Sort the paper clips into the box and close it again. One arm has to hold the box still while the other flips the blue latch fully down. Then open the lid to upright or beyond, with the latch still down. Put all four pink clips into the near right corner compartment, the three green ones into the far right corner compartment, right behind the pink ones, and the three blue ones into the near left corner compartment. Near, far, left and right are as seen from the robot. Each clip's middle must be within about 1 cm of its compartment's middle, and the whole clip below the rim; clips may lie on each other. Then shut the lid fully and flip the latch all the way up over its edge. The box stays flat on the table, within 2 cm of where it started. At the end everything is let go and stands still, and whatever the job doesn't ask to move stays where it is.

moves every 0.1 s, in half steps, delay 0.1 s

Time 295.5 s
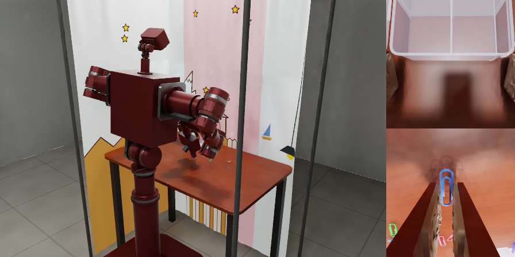C520 R502710705522595524438494578006e531650633 L504714762540585465430503429064e421645741

R511486618522442495500
R511488623526442491500
R512488628530442489500
R511488618530446486500
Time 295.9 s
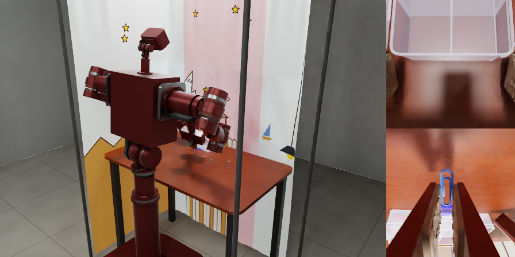C520 R504707734509586550408488537006e536643637 L504714762540585465430503429064e421645741

R509488609528452484500
R509496589523464484500e474496509
R505500571520472486500e464502506
R499510543512482493500
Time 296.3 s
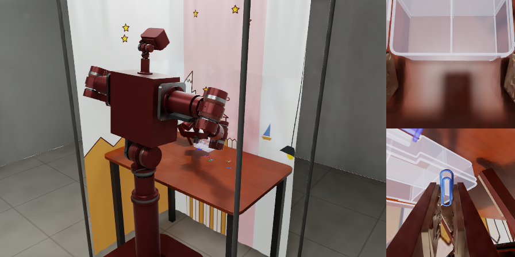C520 R506706751502576565401495509006e534641639 L504714762540585465430503429064e421645741

R499514521507492496500
R499514508
R498510501
R499504498
